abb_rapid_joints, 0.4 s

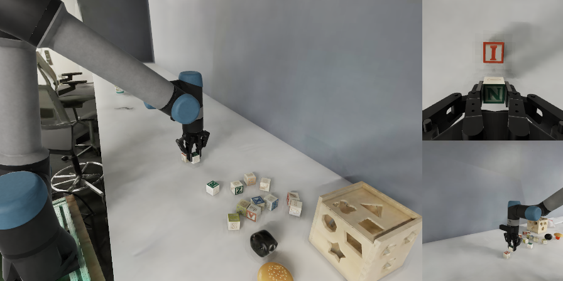R joints -185 -78 116 -129 -90 -95, 508 86 47, 0 0 -100, 100 0 0, 28. Camera 94 -568 495, 54 71 -45, 80 -61 0
MoveAbsJ [-185.5,-77.7,116.3,-128.7,-90.0,-95.3], vmax, fine, tool0;
g_MoveTo 28.0;

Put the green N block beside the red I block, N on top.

MoveAbsJ [-185.4,-75.7,117.2,-131.1,-90.1,-95.3], vmax, fine, tool0;
g_MoveTo 0.2;
